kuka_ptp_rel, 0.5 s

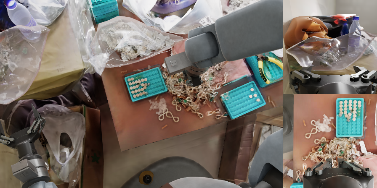R joints -104 -51 36 120 73 -27 -16, 325 -288 108, 0 1 -100, 96 -28 0, 15. L joints 75 -79 -32 -116 -9 25 6, 536 212 153, 95 -14 -28, -15 -99 -1, 103. Camera 168 -2 1117, 20 -13 -97, -56 -83 0

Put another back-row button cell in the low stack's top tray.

R: PTP_REL {A1 -12.39, A2 -17.41, A3 12.62, A4 -16.69, A5 14.67, A6 -0.71, A7 -2.31}
